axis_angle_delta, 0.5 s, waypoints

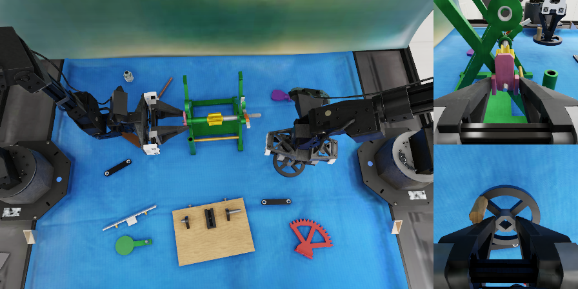R 18 -187 70, 1 0 -100, -18 -98 0, 22. L 121 76 90, 5 -100 1, -100 -5 0, 30. Camera -207 3 771, 36 -1 -93, -3 -100 0

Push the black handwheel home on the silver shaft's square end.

right position: 0.2 -2.6 -1.0; rotation: -0.26 0.40 -0.88 24.2; gripper: 0.9
left rotation: 0.95 -0.20 -0.24 0.1; gripper: 2.4
